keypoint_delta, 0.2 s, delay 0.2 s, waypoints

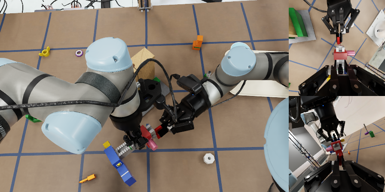R 21 645 172, -79 6 -61, -49 55 68, 11. L -52 603 136, 9 96 -26, 56 -27 -79, 27. Camera 809, -4 91 41, 100 4 0

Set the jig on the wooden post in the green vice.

R498505500488488518517494479 L500500500485508521515494479
